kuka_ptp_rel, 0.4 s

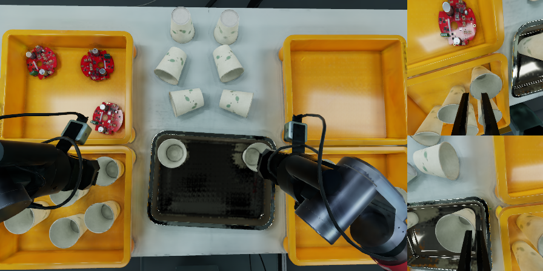R joints -23 -42 25 -127 -32 92 -31, 270 -184 98, 18 9 -98, -17 -98 -12, 4. L joints -53 85 -61 -121 72 59 51, 256 266 113, -3 -12 -99, -27 -96 12, 17. Camera 293 8 691, 7 -3 -100, -1 -100 3

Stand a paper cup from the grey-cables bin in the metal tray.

R: PTP_REL {A1 -0.17, A2 -2.19, A3 0.43, A4 -1.28, A5 -1.43, A6 -0.70, A7 1.57}
R: GRIP(18.7)
L: PTP_REL {A1 1.46, A2 -2.33, A3 -1.21, A4 3.53, A5 -1.25, A6 -1.96, A7 1.58}
L: GRIP(18.5)
